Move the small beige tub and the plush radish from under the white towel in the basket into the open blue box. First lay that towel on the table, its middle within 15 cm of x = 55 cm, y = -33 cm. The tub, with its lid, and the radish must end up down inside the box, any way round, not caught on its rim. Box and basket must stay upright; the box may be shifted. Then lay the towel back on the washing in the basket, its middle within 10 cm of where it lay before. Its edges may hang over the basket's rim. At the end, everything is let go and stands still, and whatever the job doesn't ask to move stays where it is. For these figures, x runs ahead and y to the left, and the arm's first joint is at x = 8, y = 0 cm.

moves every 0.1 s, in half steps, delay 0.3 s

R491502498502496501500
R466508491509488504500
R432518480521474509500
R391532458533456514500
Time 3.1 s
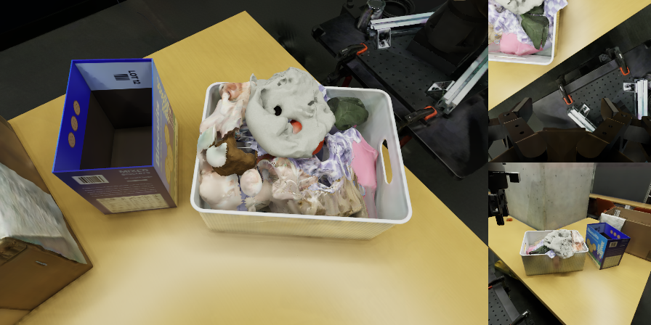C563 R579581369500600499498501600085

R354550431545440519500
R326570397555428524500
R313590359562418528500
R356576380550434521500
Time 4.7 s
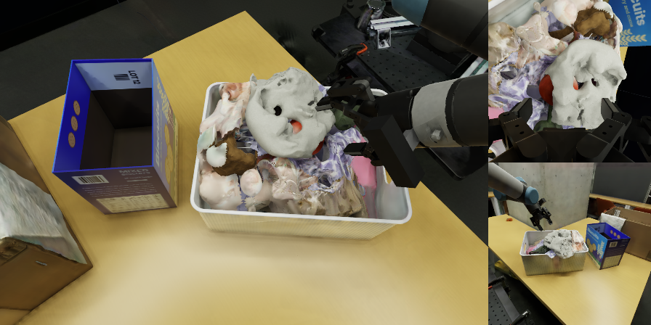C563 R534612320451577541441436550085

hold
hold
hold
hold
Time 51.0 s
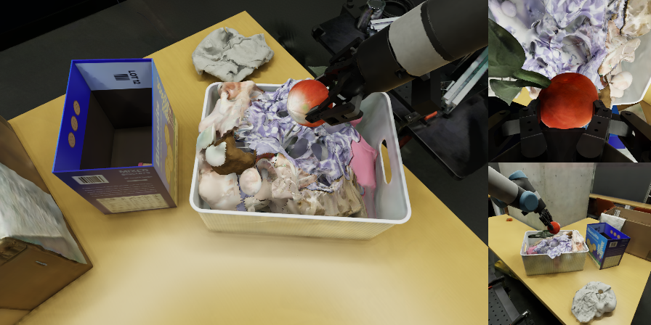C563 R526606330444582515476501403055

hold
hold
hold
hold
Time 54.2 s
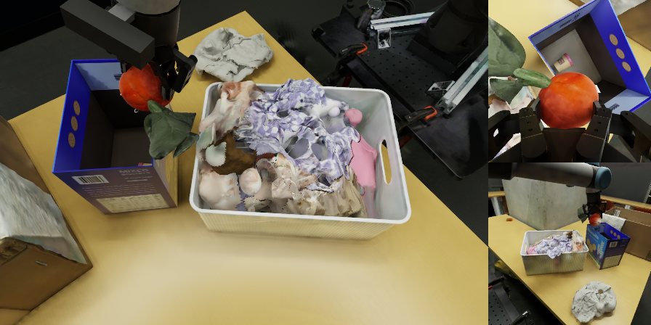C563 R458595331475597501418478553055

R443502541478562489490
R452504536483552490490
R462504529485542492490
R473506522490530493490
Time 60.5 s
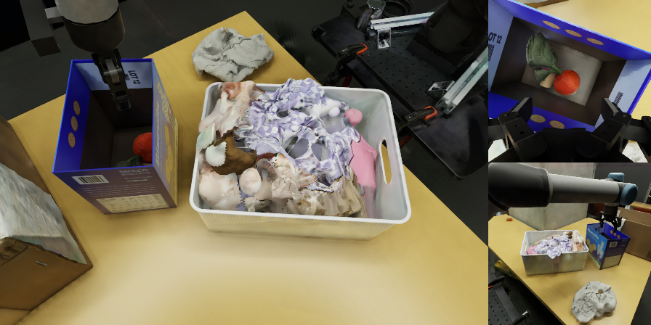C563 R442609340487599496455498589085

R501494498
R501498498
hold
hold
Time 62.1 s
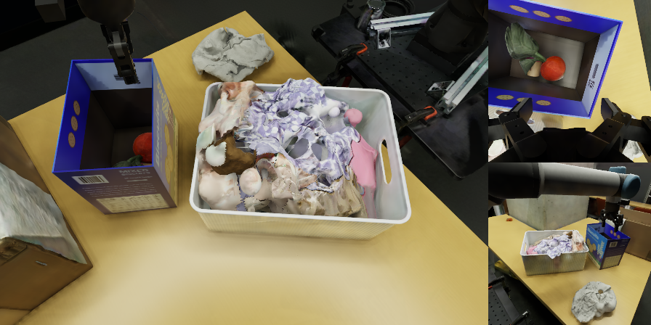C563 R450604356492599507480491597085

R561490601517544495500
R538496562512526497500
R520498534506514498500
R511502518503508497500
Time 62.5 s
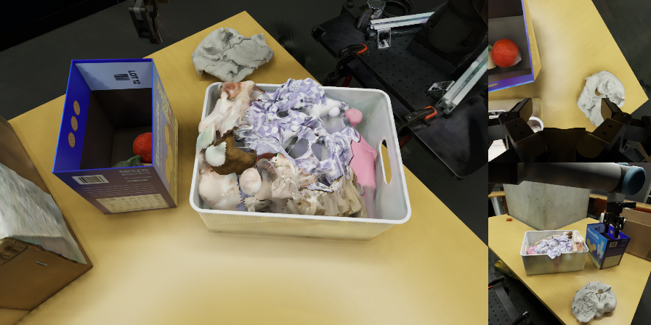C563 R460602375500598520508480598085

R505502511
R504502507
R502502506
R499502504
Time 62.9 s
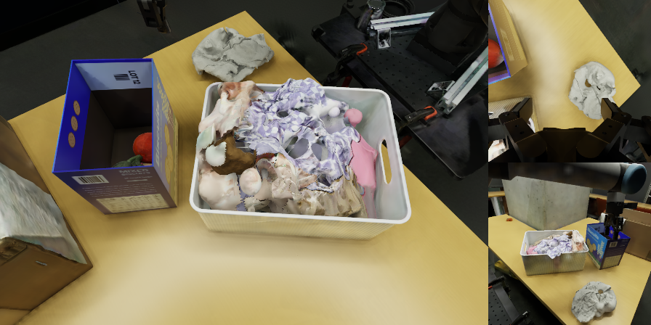C563 R464602380503597524516476596085

hold
hold
hold
hold
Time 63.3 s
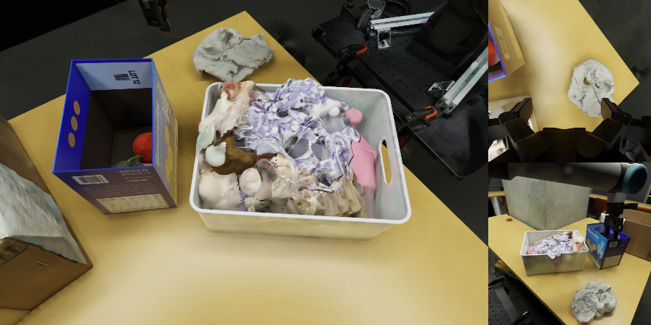C563 R464602381504597524517476596085

hold
R498532509502504499500
R503606534506516498500
R519700567511532495500
R542780598515546494500
R543742586513540494500
R563748590515542494500
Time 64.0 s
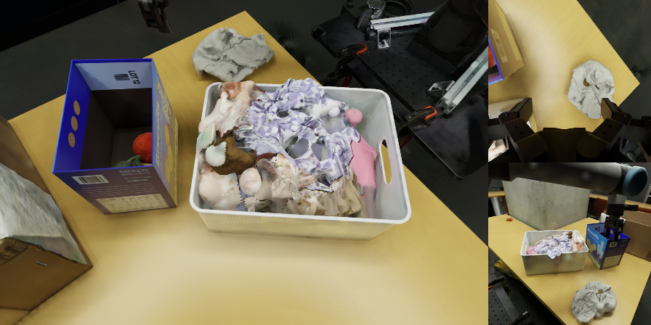C563 R464608383504597525520475595085

R564702573513534494500
R552646554509524495500
R539594535507516496500
R524554520503508497500
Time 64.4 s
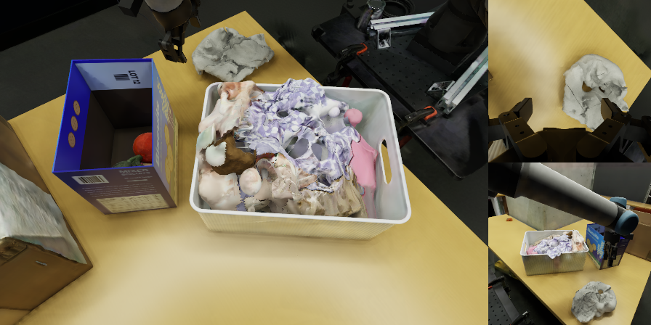C563 R469638394511595529536469588085

R515528510
R510516506
R507510502
R504506501
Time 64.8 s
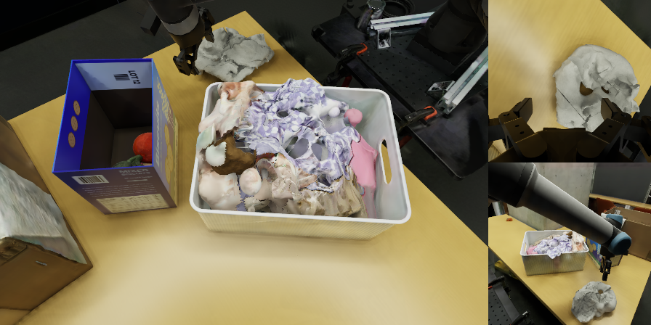C563 R473649398514594531541466585085

R504504501
hold
hold
hold
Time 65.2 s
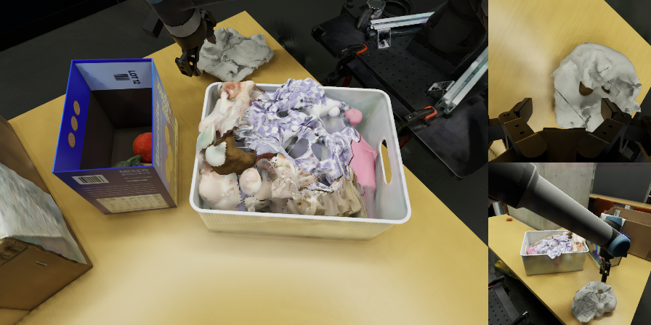C563 R473650399515594531541466585085

hold
R498496499
R498496499
R498496499
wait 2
R499508502500500500479
R500520508500500500479
R503532512500502500479
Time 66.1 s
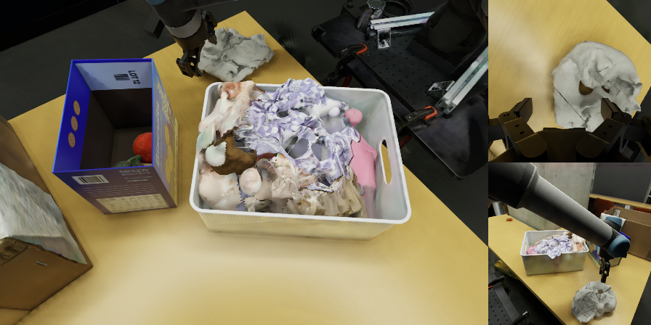C563 R474650399515594531541466585085

R503534512
R506540513500502500486
R508544514500500500492
R511548516500500500492
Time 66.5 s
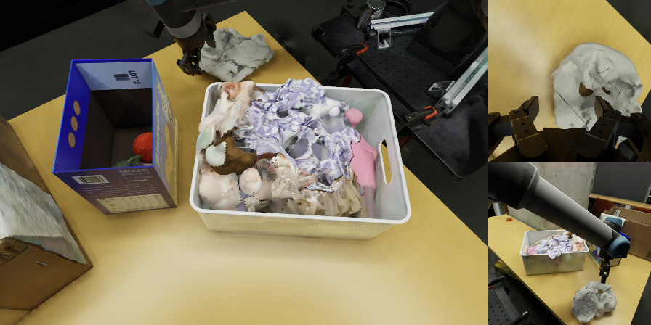C563 R473652399515594531541466584063

R511552518499500498493
R511552518
R510542514
R510542512
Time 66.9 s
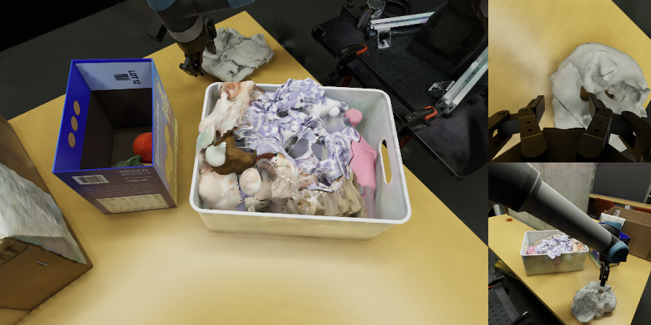C563 R474656401514594531542466584056

R510540512
R510540512
R509534510
R508526508500500500460
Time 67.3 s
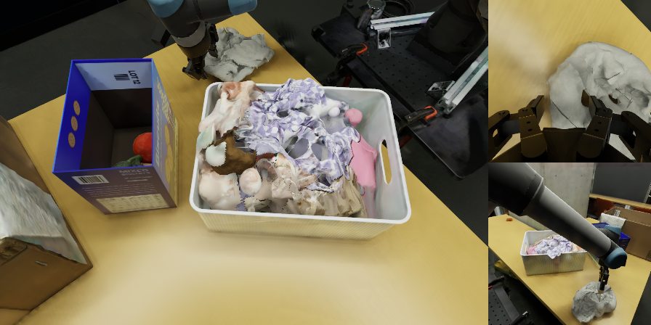C563 R475661402515594530542466584056

R507518504500500500460
R507514502500500500460
R505510503
R505508503499500498460
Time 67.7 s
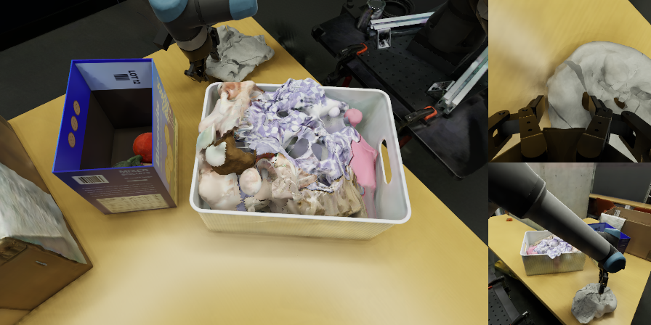C563 R475664403515594530542466584055

R505508503501500498465
R504506501501500498465
R504504501500500500465
hold
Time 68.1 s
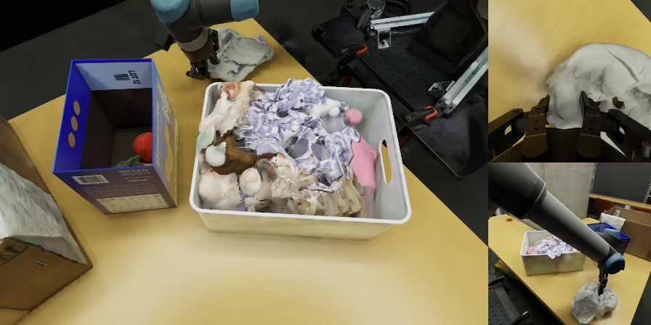C563 R475664403515594530542466584035

hold
hold
hold
R499486498
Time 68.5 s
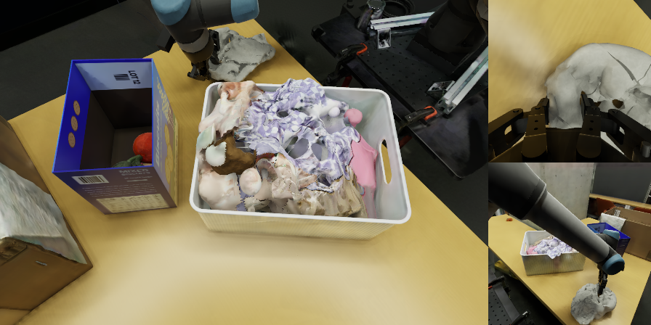C563 R476665404515594531541466584035

R499472498
R499462498
R498458499
R496450499
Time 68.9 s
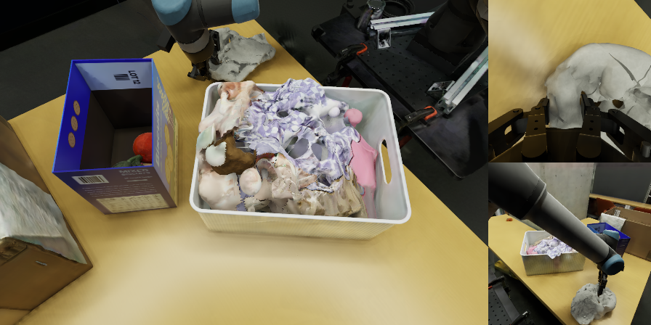C563 R476665404515594531541466584035

R493446498
R491446498
R491454498
R489464499
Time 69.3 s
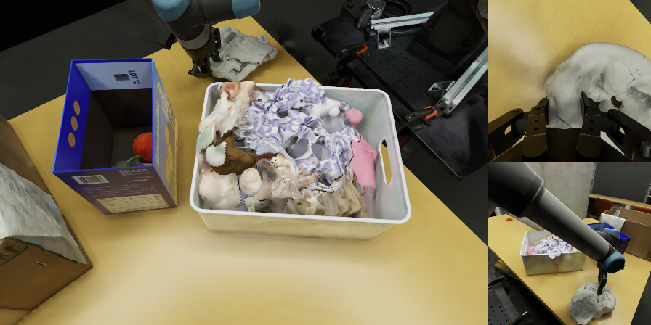C563 R477662404516594531541465584035

R489472499
R489478499
R489480499
R489482499
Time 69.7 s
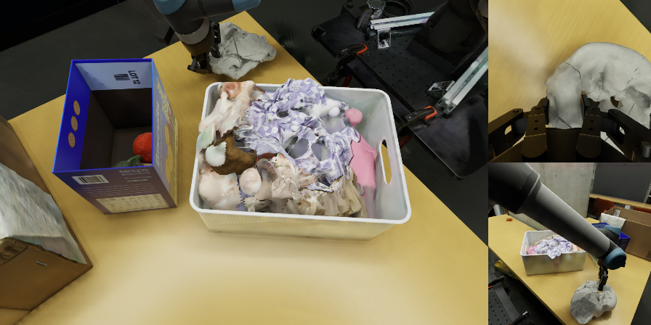C563 R477659404516594531541465584035

R491482498
R494486500
R496492499
hold
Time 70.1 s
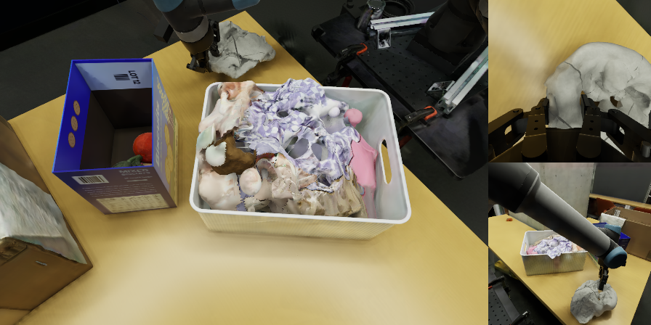C563 R476657404515594530541466584035

hold
R502504499
R502504499
R502504499
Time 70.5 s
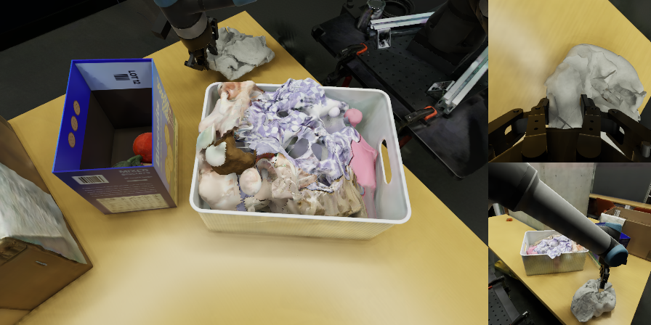C563 R475656404514594530542467584035

R502504499
R502504499
R502504499
R502504499
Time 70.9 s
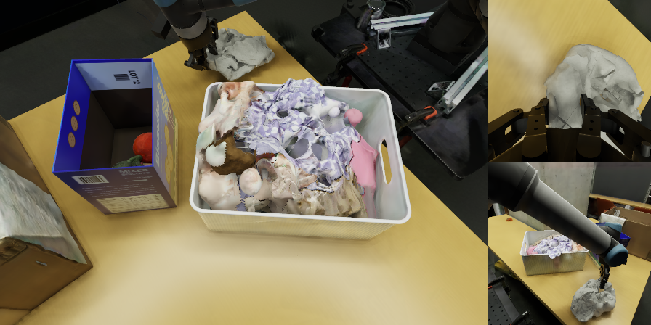C563 R475656404514594530542467584035

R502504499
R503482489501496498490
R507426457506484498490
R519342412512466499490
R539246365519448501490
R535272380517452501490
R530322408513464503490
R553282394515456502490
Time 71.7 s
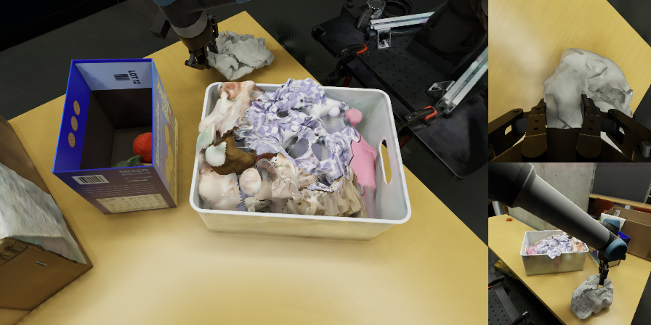C563 R477646397513593534534463587035

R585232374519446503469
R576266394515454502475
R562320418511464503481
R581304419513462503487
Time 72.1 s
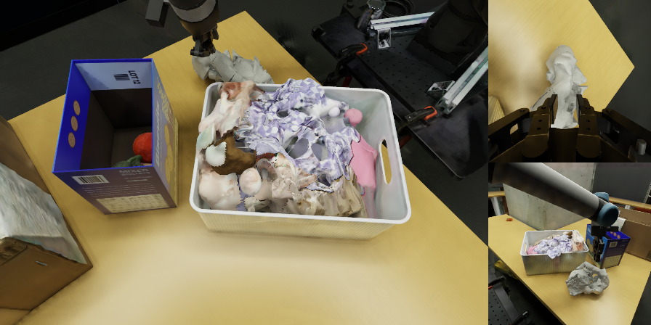C563 R482620384506591542518458589019

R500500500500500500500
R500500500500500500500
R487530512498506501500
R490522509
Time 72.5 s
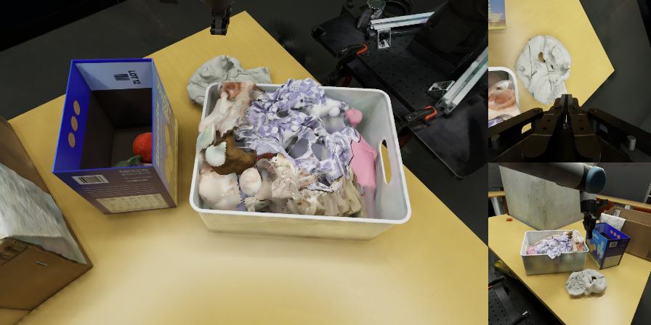C563 R491597373498588547503453588001

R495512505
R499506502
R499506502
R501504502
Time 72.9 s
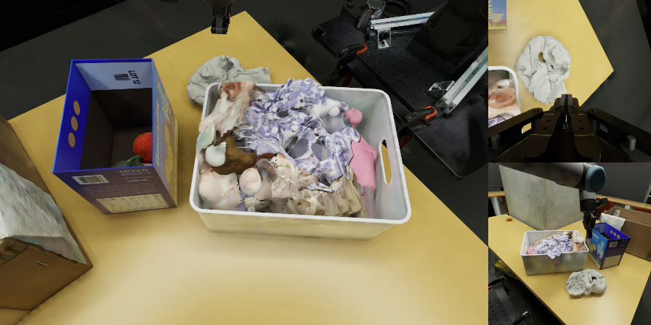C563 R489600375499588547506454588001

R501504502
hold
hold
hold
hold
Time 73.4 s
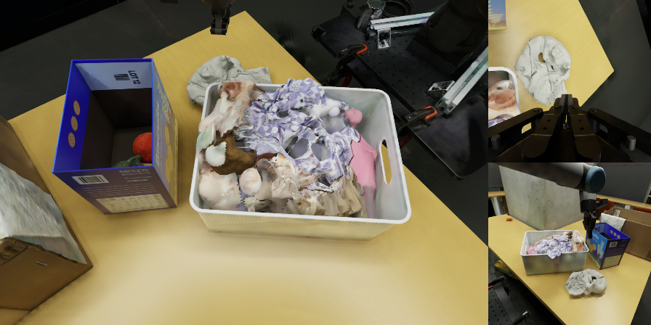C563 R489601375499588547506454588001

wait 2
R492518500495508504499
R469568502480526510499
R441632506462550521499
R415688509445574528499
R400720515434588533499
R402716519434590533499
R418676519443576526499
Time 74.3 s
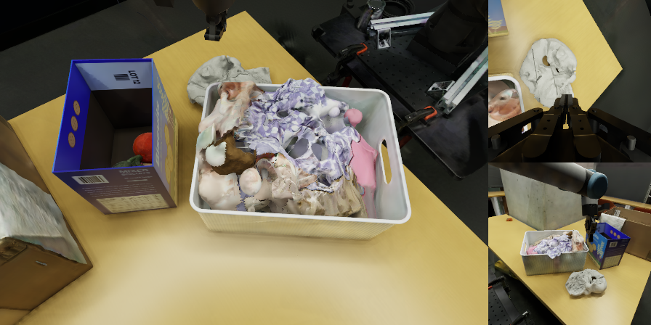C563 R485611375500593538520463591001

R444620514461552517499
R467570509476532511499
R483536505487516506499
R492516502494508502499
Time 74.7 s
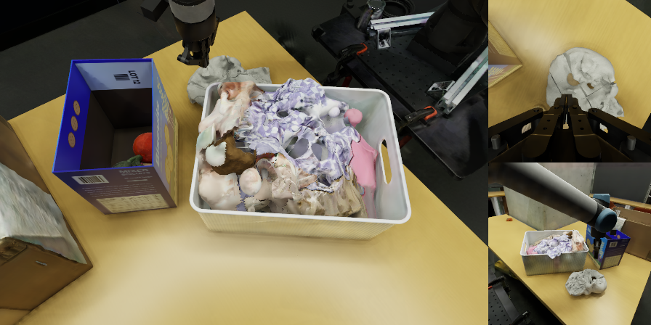C563 R475633377497599516551488585001

R496508501
hold
hold
hold
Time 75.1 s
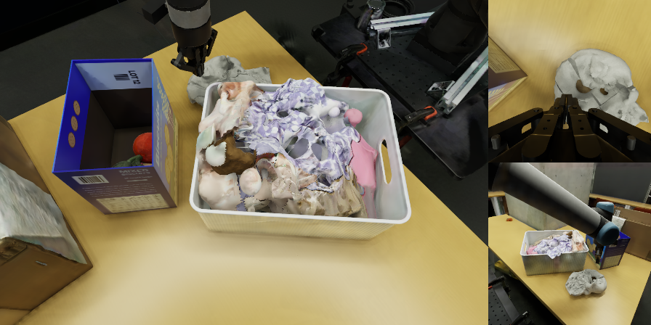C563 R471640378495600508560496580001

hold
hold
R500496500
hold
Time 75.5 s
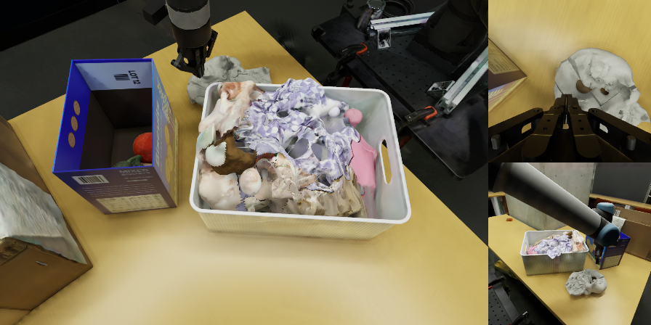C563 R472640378496600508560496580001

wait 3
R499508498501504504540
R501520496502508506540
R502530493502510506540
R503540495501508504540
R503548495501506502540
R501552498500504500525
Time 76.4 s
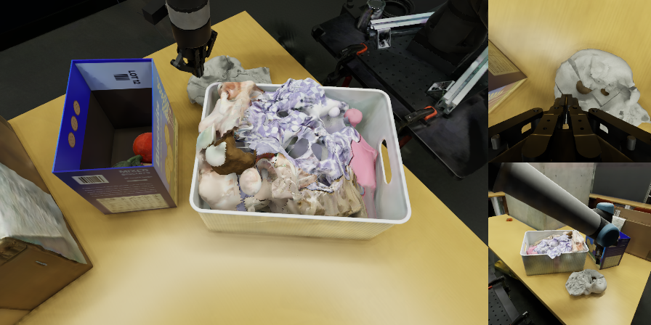C563 R471641378494599509562497579016

R501550498500502500514
R502552499500500500514
R502554499
R502556499
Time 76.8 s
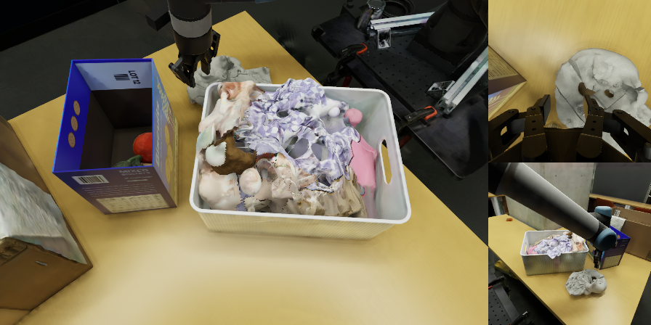C563 R471645378493599509564497577055

R502554501
R502554501
R502554501
R503556503
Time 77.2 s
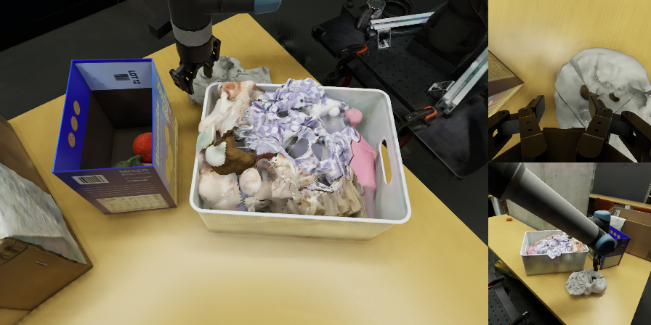C563 R470651378493599509563498577056

R501558504
R502552506
R502552506
R502552506
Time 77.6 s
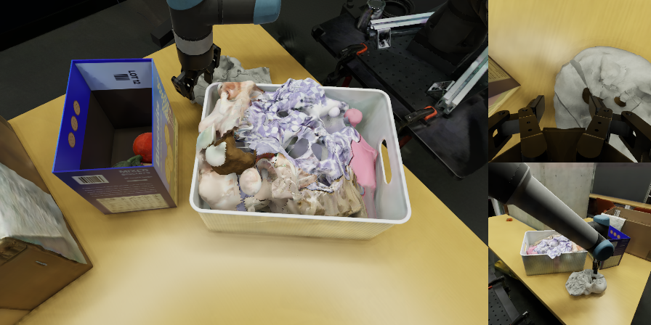C563 R470656378493599509563498577056

R502554506
R504546505
R504536505501502498460
R507528504501502498460
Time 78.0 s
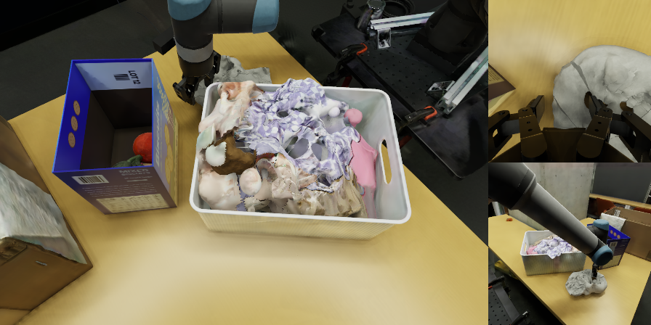C563 R470661378493599509563498577056

R507520502501502498460
R505514503
R506514500499500498460
R506512500499500498473
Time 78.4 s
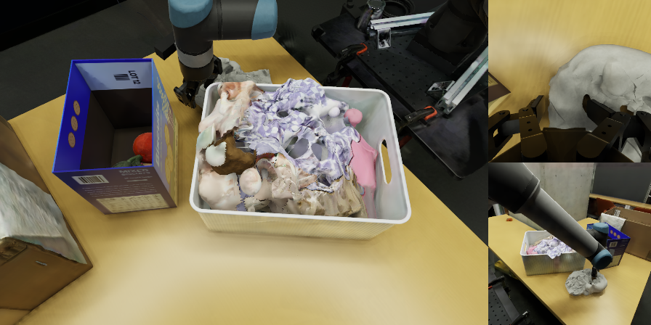C563 R469664379493599509564498577049

R506510500499500498484
R504508501499500498484
R504506501499500498489
R502504501499500498489
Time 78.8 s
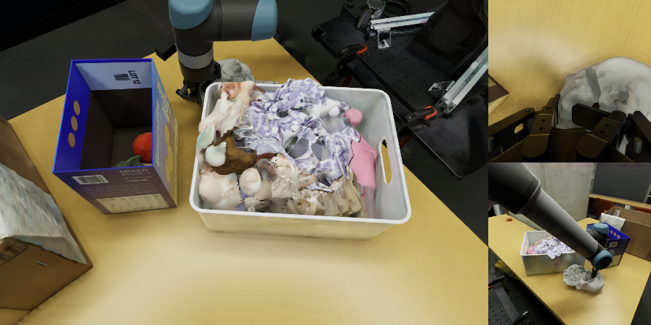C563 R470665379493599509564497577011

R502504501499500498490
R502504501
R502504501
hold
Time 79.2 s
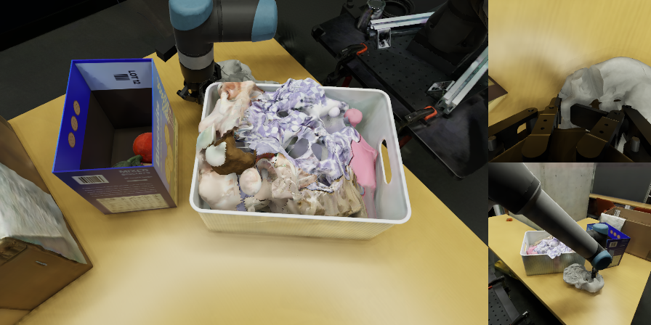C563 R470665379493599509564497577011

hold
R502492508
R503480512
R505470517
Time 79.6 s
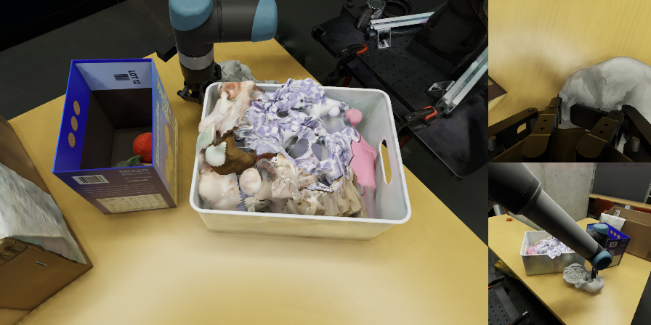C563 R470666379493599509564497577010

R504460522
R503458520
R502454522
R502450522501500502493
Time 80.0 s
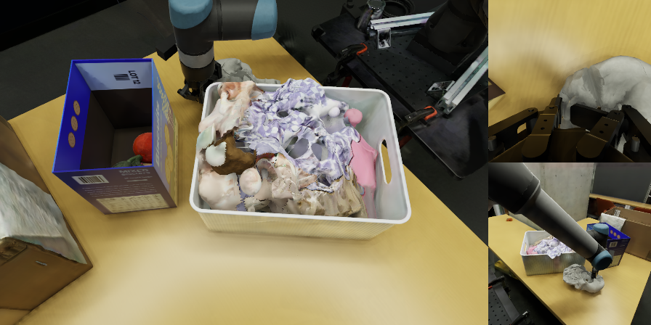C563 R471664380494599509564496577010

R502448522
R502452520
R500500500500500500500
R500500500
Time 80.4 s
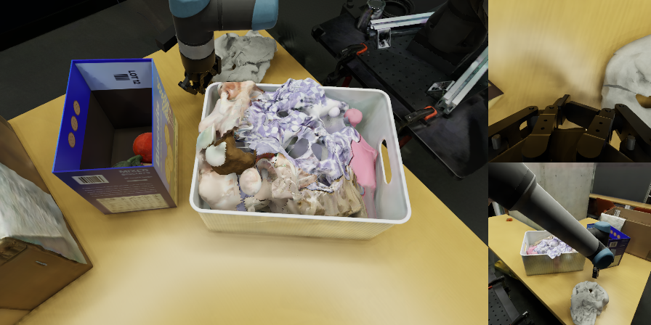C563 R471660383495599509564496577001

R499506496
hold
R497496497
R497494497
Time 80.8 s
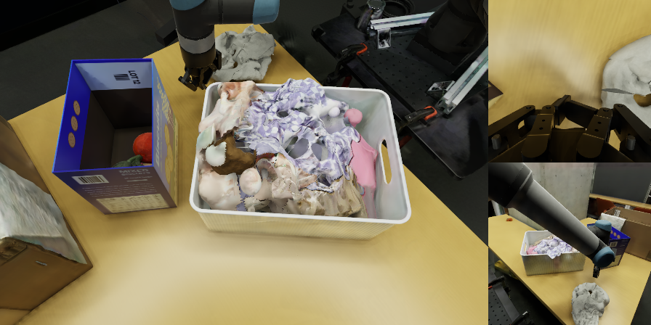C563 R471659384495599510564496577001

R497494497
R498494499
R502486506502494499531
R506478513503490497531
R510470520505486496531
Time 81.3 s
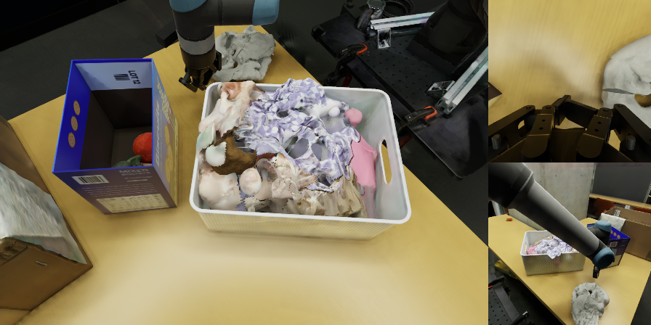C563 R471660384495599510564496577001

R513464525507484496530
R519464530509480493540
R524466533510476493531
R528468534512474490530
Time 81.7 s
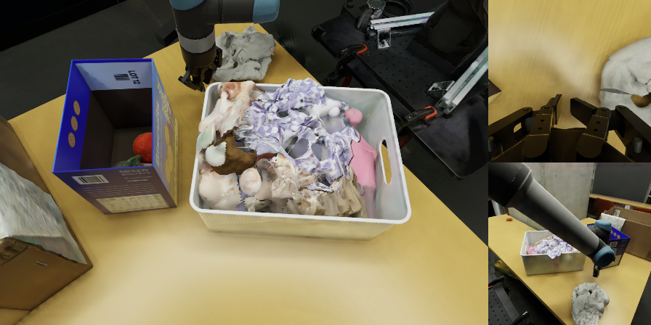C563 R472658384496599511560494580030

R532470533512474490529
R536474532514470490519
R537478529516466489500
R536484525515466487500
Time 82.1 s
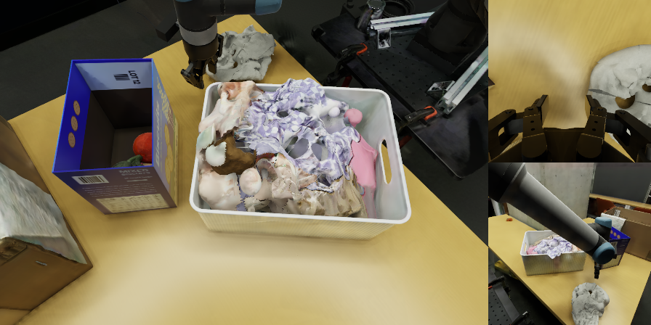C563 R475654387497599514552489585060

R537488521515466487508
R536492517513468488500
R533494516512472490500
R530496512510474491500
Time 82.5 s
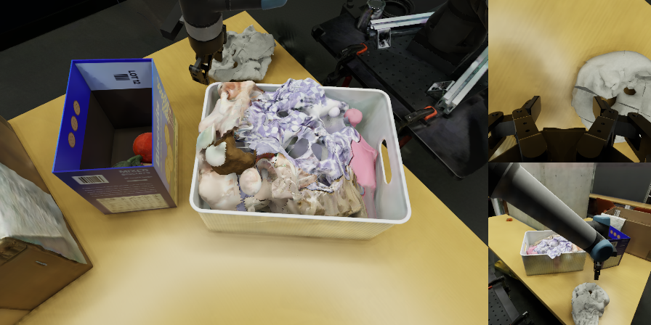C563 R479652391500598520539482590065

R528496511510476493500
R527498509509478493500
R525498508509482493500
R523498508507484494500
